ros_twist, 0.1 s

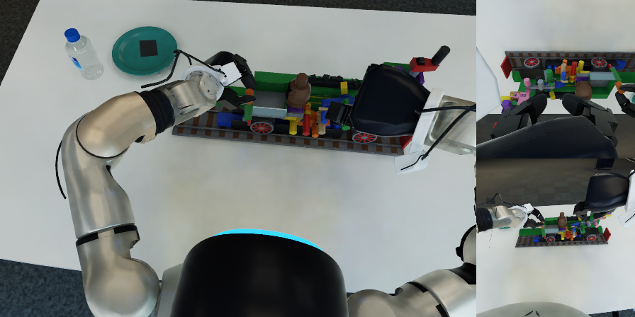R 308 -134 261, 48 0 -88, -3 100 -1, 21, tips -15 65 132, -15 94 129, -51 38 63. L 408 44 154, 4 -70 -71, 100 4 2, 16, tips 3 68 125, 4 90 130, 43 37 57. Camera -4 10 699, 44 6 -90, 14 -99 0

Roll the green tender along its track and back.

right_twist: {linear: {x: 0.000, y: 0.000, z: 0.000}, angular: {x: 0.00, y: 0.00, z: 0.00}}
right_gripper: {position: 0.028}
right_thumb: {thumb_x: 0.000, thumb_y: 0.000, thumb_z: 0.000}
right_index: {index_x: 0.000, index_y: 0.000, index_z: 0.000}
right_middle: {middle_x: 0.000, middle_y: 0.000, middle_z: 0.000}
left_twist: {linear: {x: 0.002, y: -0.059, z: 0.000}, angular: {x: 0.00, y: 0.00, z: 0.00}}
left_gripper: {position: 0.000}
left_thumb: {thumb_x: 0.000, thumb_y: 0.000, thumb_z: 0.000}
left_index: {index_x: 0.000, index_y: 0.000, index_z: 0.000}
left_middle: {middle_x: 0.000, middle_y: 0.000, middle_z: 0.000}
